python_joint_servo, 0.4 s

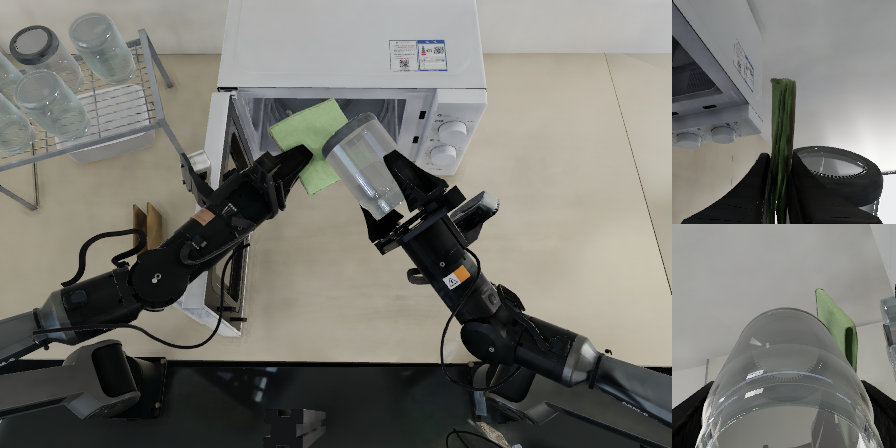R joints 57 50 -20 29 -46 82, 216 -91 366, 76 60 25, -2 40 -92, 74. L joints -62 65 -46 -71 -21 -9, 250 9 357, 75 -65 -14, -5 -26 96, 8. Camera -47 -48 866, 38 2 -93, 1 -100 -2
right.servo_j([0.997, 0.874, -0.357, 0.498, -0.797, 1.433])
right.gripper.move(0.074)
left.servo_j([-1.086, 1.140, -0.798, -1.245, -0.365, -0.164])
left.gripper.move(0.008)

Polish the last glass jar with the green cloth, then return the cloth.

right.servo_j([1.007, 0.865, -0.356, 0.490, -0.778, 1.444])
right.gripper.move(0.033)
left.servo_j([-0.953, 1.231, -0.753, -0.814, -0.304, -0.521])
left.gripper.move(0.000)
